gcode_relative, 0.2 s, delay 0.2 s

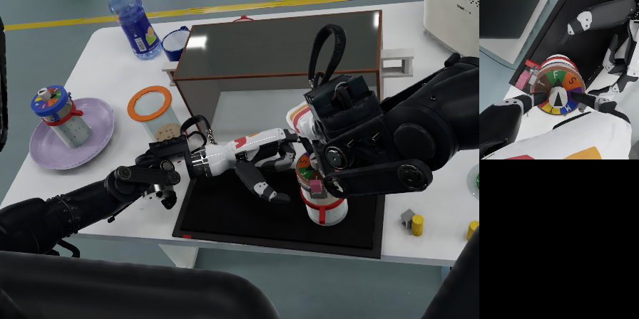R 382 -96 148, -3 6 -100, 84 55 1, 27, tips -9 107 204, -9 158 208, -16 119 145, -37 124 145, -55 128 144. L 403 -56 80, -53 -83 -18, 84 -54 -1, 88, tips -16 92 184, -16 204 187, 1 134 131, 21 141 129, 39 150 128. Camera -16 -215 715, 54 32 -77, 21 -95 -25

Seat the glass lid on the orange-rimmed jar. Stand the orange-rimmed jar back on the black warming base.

T1 G91 G1 X0.4 Y-1.6 Z8.8 A0.0 B0.0 C0.0 S35.8
T2 G91 G1 X3.2 Y24.1 Z21.3 A0.4 B-0.3 C7.1 S95.0
